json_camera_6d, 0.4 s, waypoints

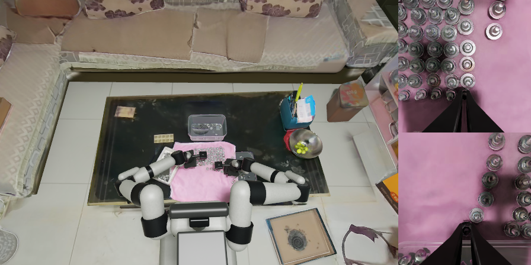R 157 238 1390, -36 48 80, -4 -87 50, 10. L -29 188 1414, 33 42 85, 11 87 -47, 4. Camera 1345, 1 -49 -87
{"right": {"position": [0.157, 0.238, 1.390], "rotation": [-0.933, -0.144, -0.331, -0.043, -0.866, 0.498], "gripper": 0.010}, "left": {"position": [-0.029, 0.188, 1.414], "rotation": [0.937, -0.250, -0.245, 0.109, 0.873, -0.475], "gripper": 0.004}}

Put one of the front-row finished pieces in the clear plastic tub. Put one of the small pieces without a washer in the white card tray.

{"right": {"position": [0.160, 0.209, 1.340], "rotation": [-0.934, -0.135, -0.330, -0.049, -0.868, 0.495], "gripper": 0.000}, "left": {"position": [-0.031, 0.168, 1.365], "rotation": [0.937, -0.251, -0.242, 0.107, 0.868, -0.485], "gripper": 0.000}}
